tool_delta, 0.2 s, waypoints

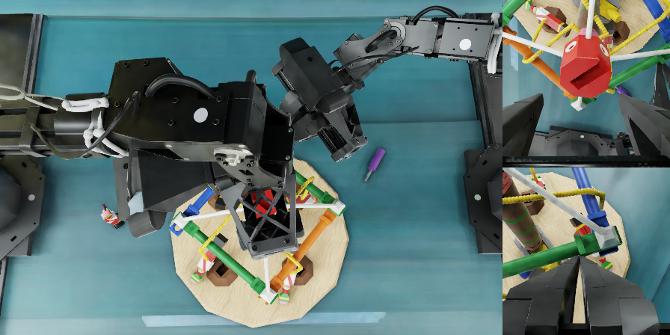R 39 584 206, -63 67 -38, -53 -1 85, 0. L 18 484 107, 10 99 -1, -20 3 98, 59. Camera 775, 1 96 28, 100 -1 0

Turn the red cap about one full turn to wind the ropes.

R501507511504499499500 L500500500500500500501
